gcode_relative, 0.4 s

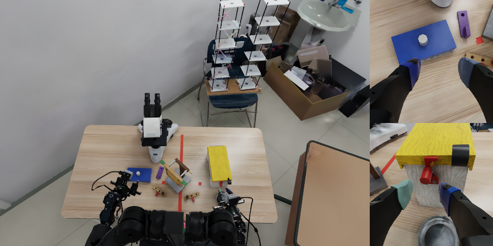R 221 -223 139, 93 27 -24, 25 -96 -7, 32. L 249 252 158, 67 -24 -70, -33 -94 0, 45. Camera -104 -26 1325, 52 1 -85, 3 -100 1

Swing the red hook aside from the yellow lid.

T1 G91 G1 X-0.2 Y-0.1 Z0.1 A0.0 B0.0 C0.0 S32.1
T2 G91 G1 X3.4 Y11.3 Z-6.0 A1.3 B2.6 C1.7 S43.9
